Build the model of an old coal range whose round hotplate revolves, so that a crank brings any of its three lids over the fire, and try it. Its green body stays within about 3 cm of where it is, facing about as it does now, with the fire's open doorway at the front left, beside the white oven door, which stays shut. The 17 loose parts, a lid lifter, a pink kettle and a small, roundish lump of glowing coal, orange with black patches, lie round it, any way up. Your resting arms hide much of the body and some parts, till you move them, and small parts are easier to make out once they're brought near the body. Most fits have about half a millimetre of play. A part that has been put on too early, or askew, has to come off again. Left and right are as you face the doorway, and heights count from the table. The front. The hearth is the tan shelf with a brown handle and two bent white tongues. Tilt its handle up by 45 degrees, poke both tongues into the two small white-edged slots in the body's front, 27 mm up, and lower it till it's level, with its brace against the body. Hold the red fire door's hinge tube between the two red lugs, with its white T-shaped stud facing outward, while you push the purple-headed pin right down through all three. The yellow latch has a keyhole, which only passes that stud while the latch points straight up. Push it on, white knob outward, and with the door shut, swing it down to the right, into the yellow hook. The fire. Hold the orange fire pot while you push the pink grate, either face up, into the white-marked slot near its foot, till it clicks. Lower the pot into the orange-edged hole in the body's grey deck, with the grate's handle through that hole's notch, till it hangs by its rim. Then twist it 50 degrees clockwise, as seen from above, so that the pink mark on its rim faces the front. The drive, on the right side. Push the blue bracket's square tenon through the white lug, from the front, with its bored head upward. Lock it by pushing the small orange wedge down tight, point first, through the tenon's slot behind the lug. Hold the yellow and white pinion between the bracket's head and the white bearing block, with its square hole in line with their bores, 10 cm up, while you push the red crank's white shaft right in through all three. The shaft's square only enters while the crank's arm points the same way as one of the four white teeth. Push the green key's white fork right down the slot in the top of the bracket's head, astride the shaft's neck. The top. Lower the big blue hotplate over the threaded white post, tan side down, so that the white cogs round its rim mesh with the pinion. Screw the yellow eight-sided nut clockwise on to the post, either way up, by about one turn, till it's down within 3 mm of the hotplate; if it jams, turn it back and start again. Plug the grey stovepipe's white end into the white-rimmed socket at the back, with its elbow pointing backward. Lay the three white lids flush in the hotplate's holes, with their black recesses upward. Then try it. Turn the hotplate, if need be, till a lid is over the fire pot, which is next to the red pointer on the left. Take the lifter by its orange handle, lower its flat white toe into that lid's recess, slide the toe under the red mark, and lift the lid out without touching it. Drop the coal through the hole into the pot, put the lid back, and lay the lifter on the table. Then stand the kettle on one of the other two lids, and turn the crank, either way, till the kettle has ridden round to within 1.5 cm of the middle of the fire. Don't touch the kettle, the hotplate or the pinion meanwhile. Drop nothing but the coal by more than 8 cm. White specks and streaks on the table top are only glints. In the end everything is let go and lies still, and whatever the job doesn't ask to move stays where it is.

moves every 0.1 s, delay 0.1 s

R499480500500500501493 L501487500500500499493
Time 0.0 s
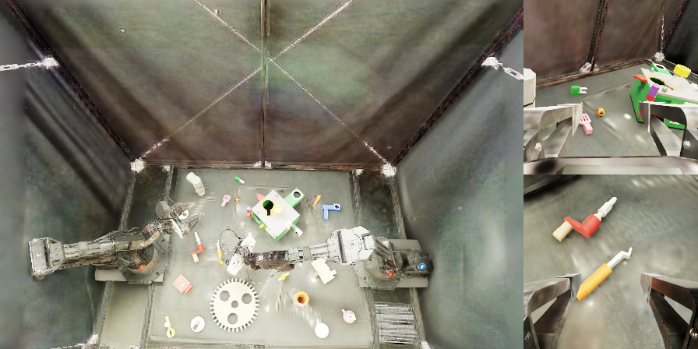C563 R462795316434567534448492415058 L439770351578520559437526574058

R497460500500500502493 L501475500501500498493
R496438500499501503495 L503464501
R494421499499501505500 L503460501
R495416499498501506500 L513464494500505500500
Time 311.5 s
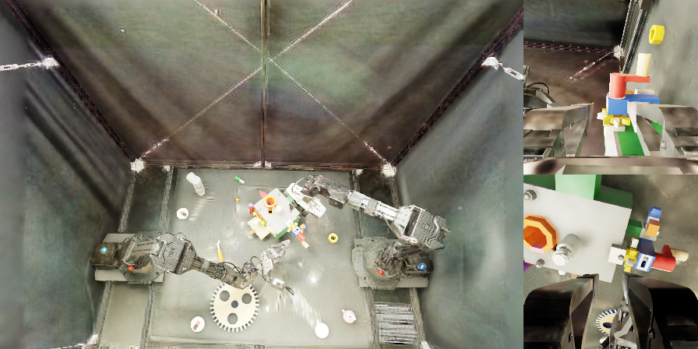C563 R528767346475596491421485559022 L524781320582511556503401515034

R460518546518467505500 L456489496467515507500
R460522544518467504500 L452488495465513507500
R460523543519467503500 L448489493464512507500
R460524543519467503500 L444488492463509509500
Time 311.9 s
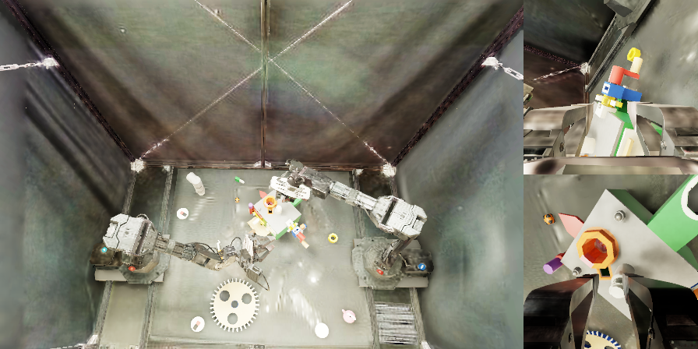C563 R514772362470595501406470516022 L509773318589533530513417554034

R460525541520467502500 L441488492463507512500
R461526541520467501500 L438487491465504515500
R461526540521467501500 L440488491469502516500
R475517525514480501500 L457497494480500514500
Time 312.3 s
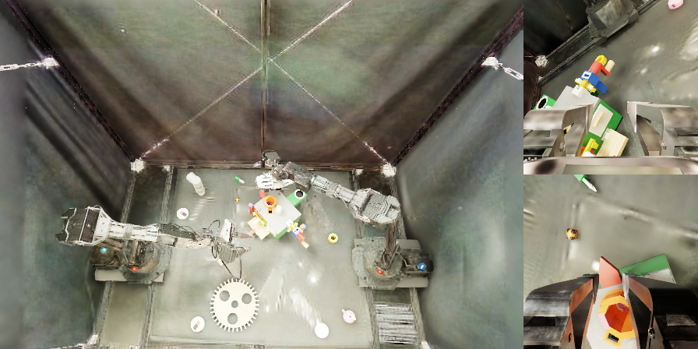C563 R501780376466593510410470468022 L488763315587550503524452585034

R474518525514480501500 L456494496485498517500
R469521529518474500500 L448487494483496521500
R464529533521469499500 L440479495484492525500
R464530533522468499500 L438477496486490528500
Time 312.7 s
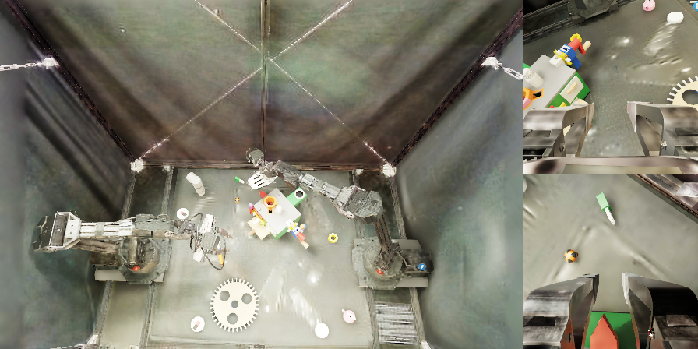C563 R491788385462591517425480437022 L469757312576564493526480595034

R468527527520472499500 L436478495491487532500
R473522521517476500500 L436478496494485535500
R483511512511486500500 L443482495499486534500
R491502505505494501500 L451487495502488533500
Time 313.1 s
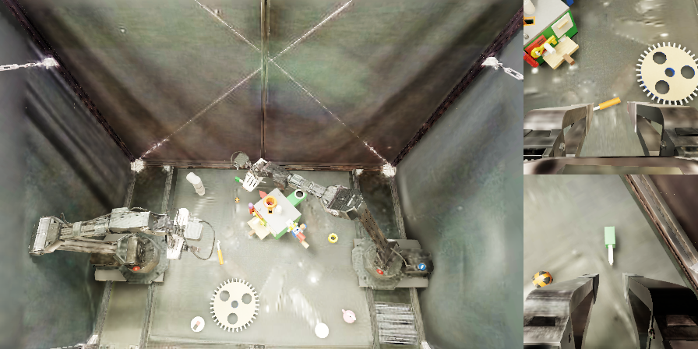C563 R481798394458588523450499413022 L445747311551586495510500600034

R495497502502498501500 L473494497503494522500
R496497501 L492500499502499512500
R497496500 L504503501501500506500
R497497500 L506504501500500505500
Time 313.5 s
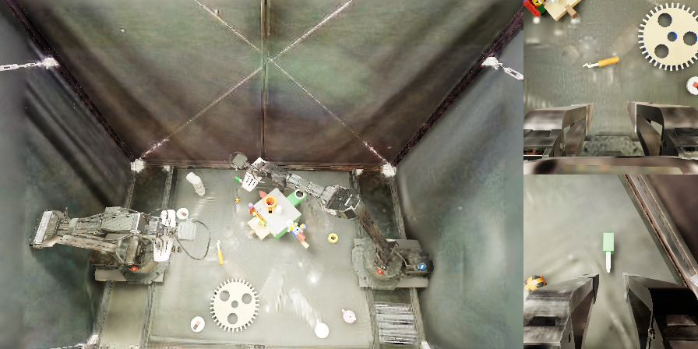C563 R480799395457587524452501412022 L434744310533594500502500600034

R498497500 L507504500500501504500
R498497500 L507505500500501504500
R499498500 L505503500
R499498500 L503502500
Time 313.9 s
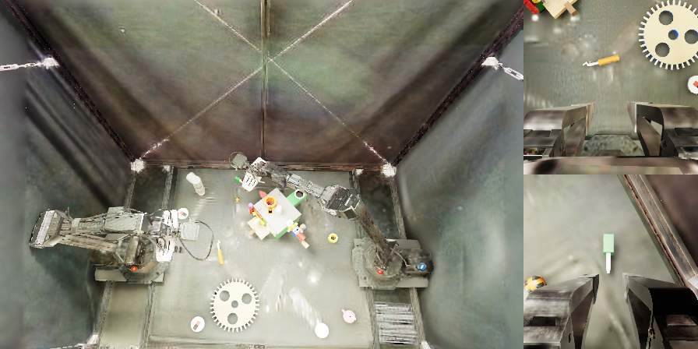C563 R480799396457587524453501412022 L435744310530595500502500600034

hold
hold
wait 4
R496508501
R493517504
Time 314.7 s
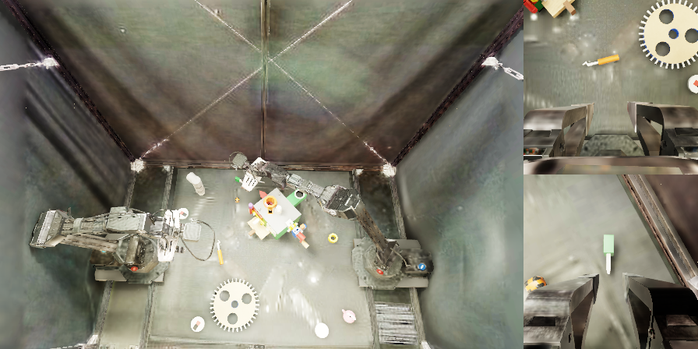C563 R480799396456587524453501412022 L436745310529596500502500600034

R490524505
R488527504
R490521503
R492514501
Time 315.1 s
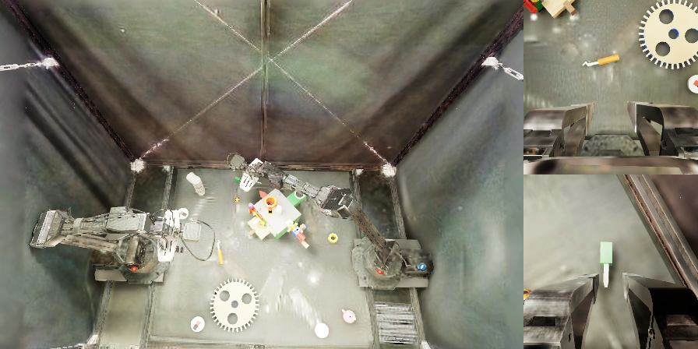C563 R477805398456586525453501412022 L436745310529596500502500600034

R495506499
R498504498
R499504497
R500504497
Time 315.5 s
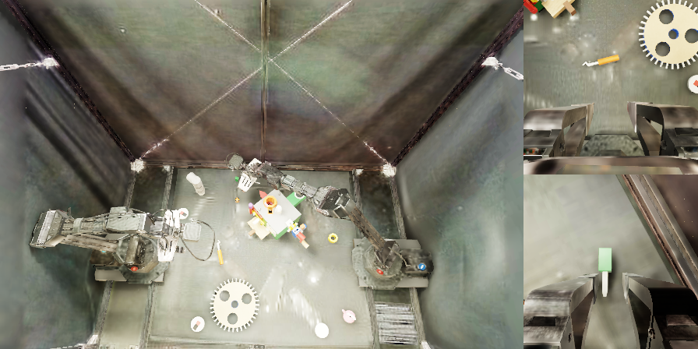C563 R475806399456586525453501412022 L436745310529596500502500600034

R499503497
R500504497
R500503499
hold
hold
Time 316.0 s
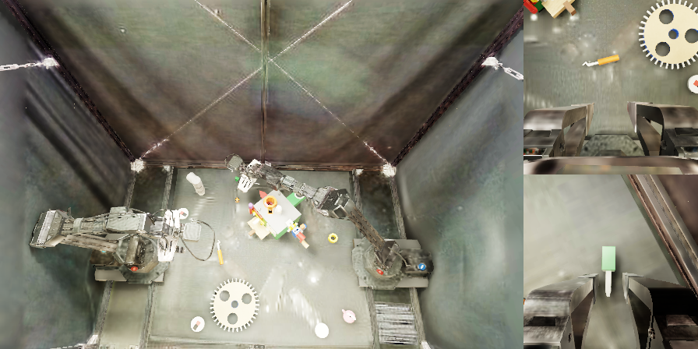C563 R475807398456587524453501412022 L436745310529596500502500600034

hold
R500499500500500501478
R500500500500500501478
R500500500500500501491
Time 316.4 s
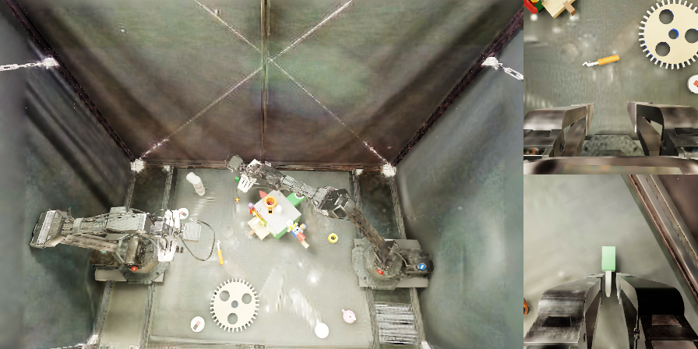C563 R475807398456586524453501412007 L436745310529596500502500600034

hold
R502501499
hold
R502499500
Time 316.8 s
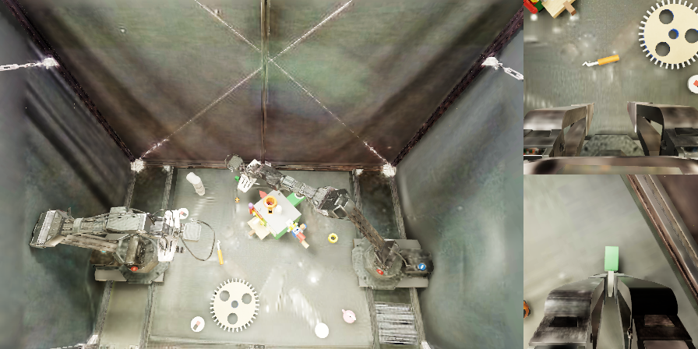C563 R474807398455586525453501412005 L436745310529596500502500600034

R502501500
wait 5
R499485500 L511498499504508497508
R498471501501500501497 L522496497507517494508
R501458493503497501497 L533495495511526490505
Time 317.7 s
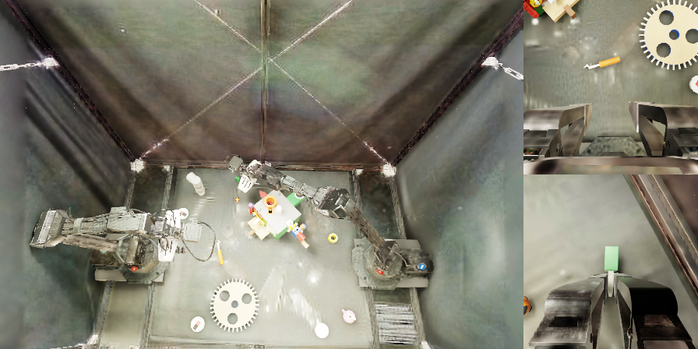C563 R476807397457587523453500412005 L438744310531595501508497600040

R503447488506495502497 L538494494513531488500
R508440471508491502497 L541492494515532487500
R511442456509487501497 L542492493516532487500
R512444447511484501497 L543492493517532486500
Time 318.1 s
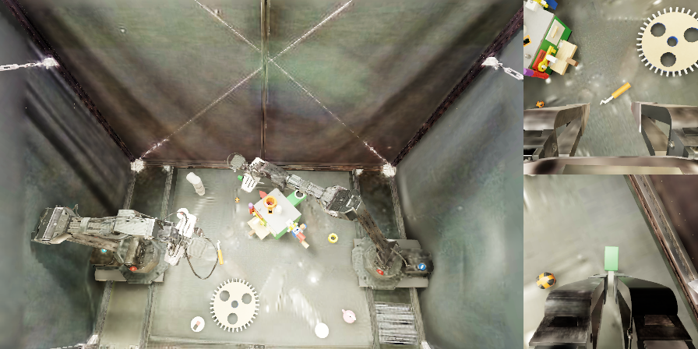C563 R480793391456587524459505409005 L451743308544590502543477588042

R513447443511483501497 L543491493518531486500
R516452442512483502497 L544491493519530487500
R517454444512483503497 L544490492520529487500
R518456444512482504497 L544490492521529487500
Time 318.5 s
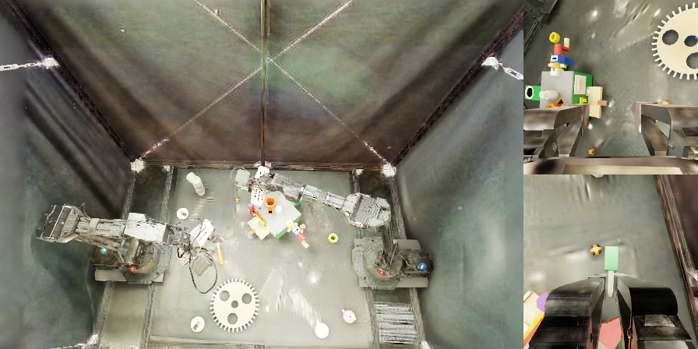C563 R486776371451584525479517404005 L466741307558581502567451556042

R519459443512482505497 L543489492522528487500
R518460442512481506497 L543490492523527487500
R518462441512481506497 L544489491524526487500
R518464440513480507497 L544489491525526486500
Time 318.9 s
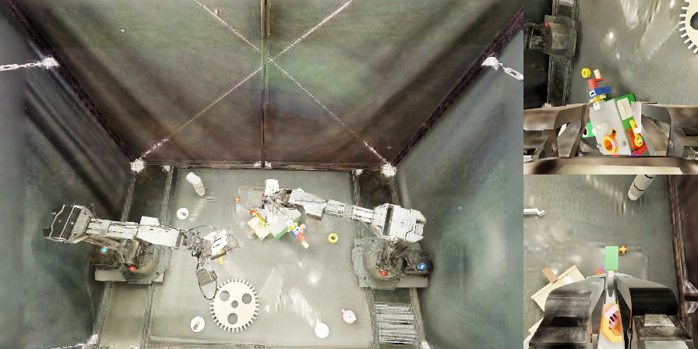C563 R494761351442577524500530405005 L481738305570572502571431512042

R518466440513480508497 L544489491525525486500
R518469440512479509497 L537488493522521488500
R518470439512478510497 L531487494520518489500
R518473438512478510497 L518490496511510492500
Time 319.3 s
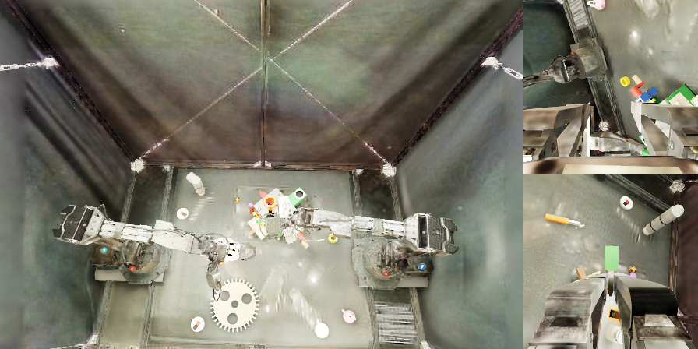C563 R502748330429567519520546413004 L496736302579561500558425468042

R518476437511477510497 L507492498503503495500
R515487442510479507497 L501493500
R511497449508481505497 L500495500
R504504468505488502497 L499496500
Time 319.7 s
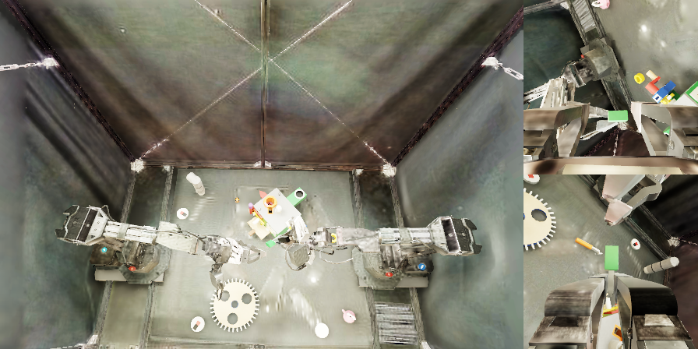C563 R510739309418556507535560429004 L499735301582558499552425459042

R498505486502495500497 L499496500
R494505496 L499496500
R494506498 L499496500
R494506499 L499496500
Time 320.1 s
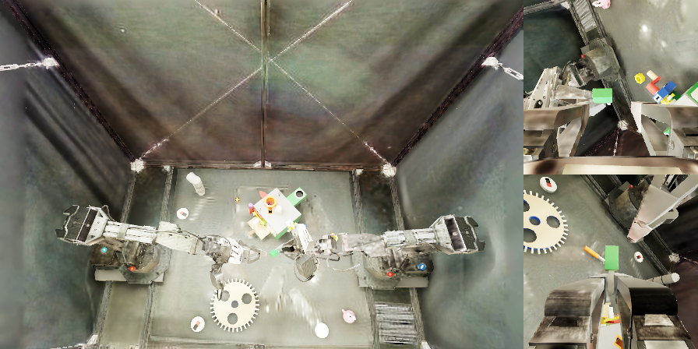C563 R511739303416555503539563433004 L499735301582557499552425460042

R494506498 L499497500
R494506498 L500498500
R495503498
R497500498
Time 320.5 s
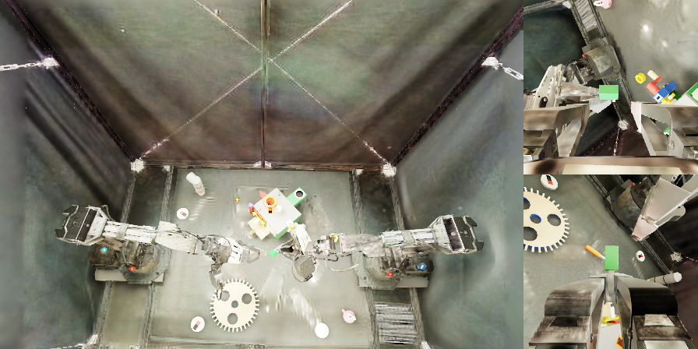C563 R511741303417556503540563434004 L499734301582557499552424460042

R498499499
R499498500
R499498500
hold
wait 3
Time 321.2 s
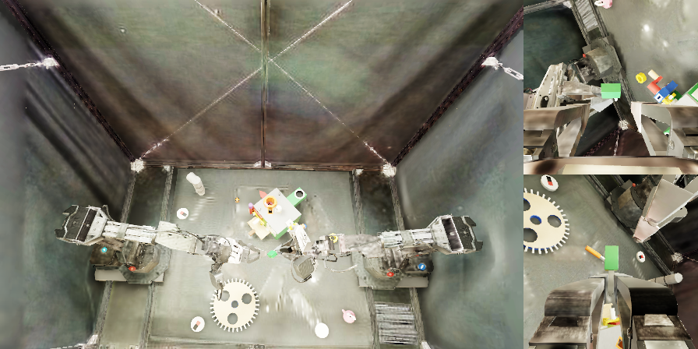C563 R510741303417556503540563433004 L499734301582557499552424460042

hold
L507506500
L514512501500501501500
L520518501
L522520502
L517515501
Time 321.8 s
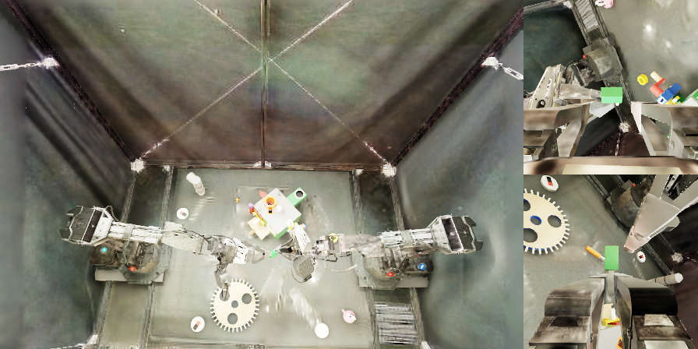C563 R510741303417556502540563433004 L504737301582557498551424460042

L511511501
L506506501
L503505501
L501504501
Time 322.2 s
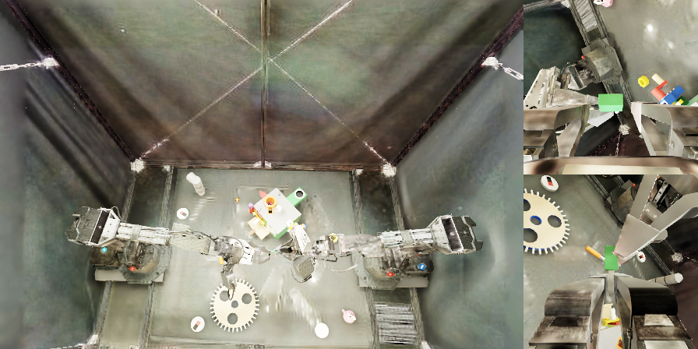C563 R510741303417556502540563433004 L507740301582557498551424460042

L501504501
L501504500
L500504501
L500503501
hold
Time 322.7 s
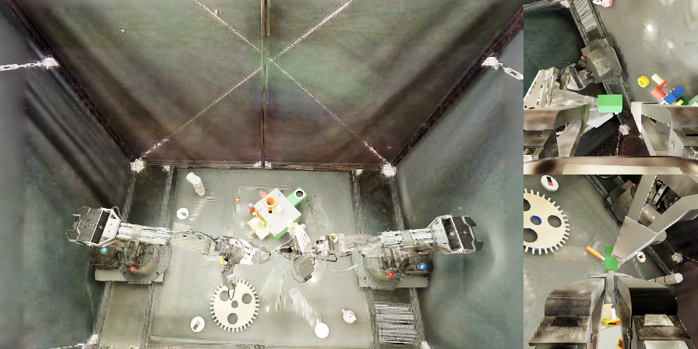C563 R510741303417556502540563433004 L507740301582557498552424460042

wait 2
L500501500500500500460
L500500499500500499460
L500501500500500500473
L499501500500500500478
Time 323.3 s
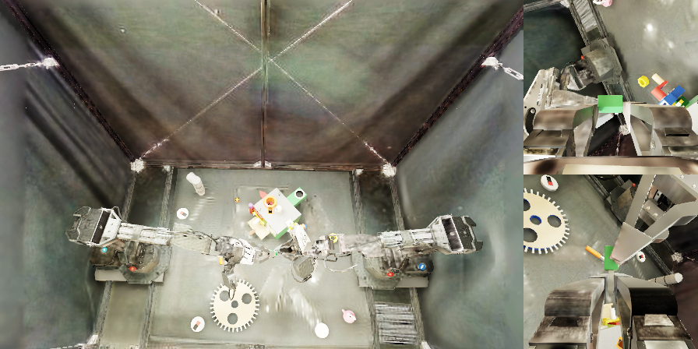C563 R510741303417556503540563433004 L508740301582557498551424460024

L499502499500500500478
L499501500500500500478
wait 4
R500499500500500500514
R500499500500500500514
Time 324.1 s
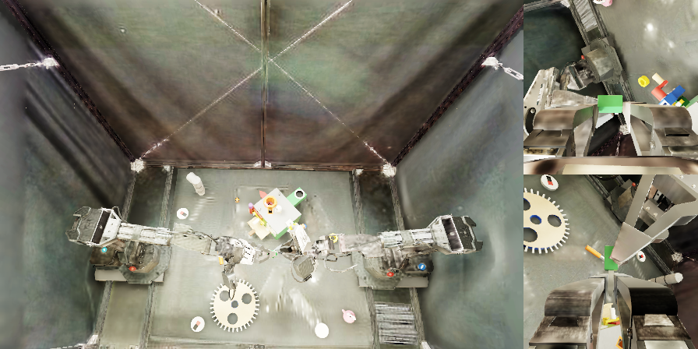C563 R510741303417556503540563433006 L508740301582557498551424460024

R499500500500500500510
hold
hold
hold
hold
hold
hold
L500498500
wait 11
R505497500
R509495500
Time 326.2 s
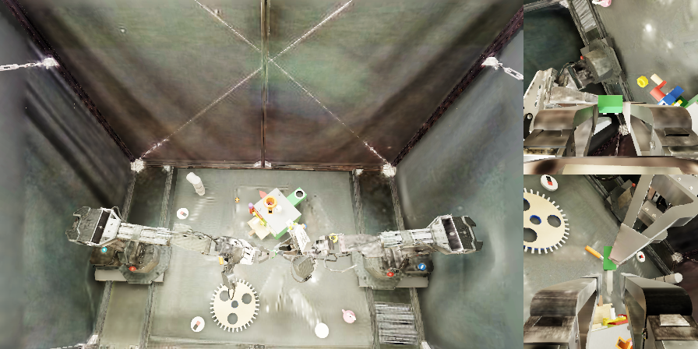C563 R510741303417556503540563433017 L507741301582557498552424460024

R516488499
R521485499
R523485498
R522488497
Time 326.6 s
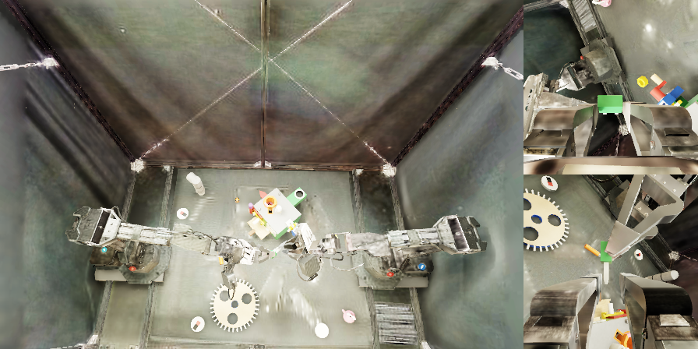C563 R515736304417555503539563433017 L507741301582557498552424460024

R515495496
R508500497
R504503497
R504503498
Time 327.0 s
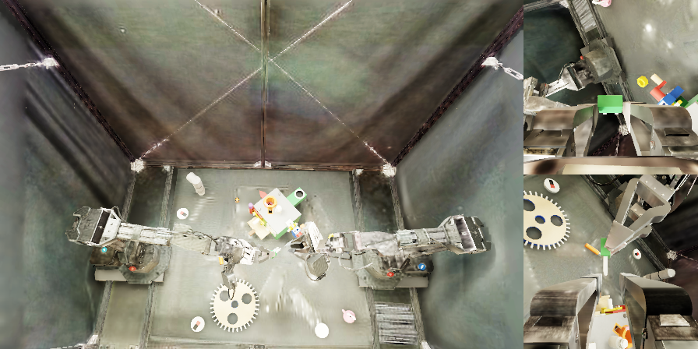C563 R518733303417555503539563433017 L507741301582557498552424460024

R503503498
R503503498
R502503498
R502504498
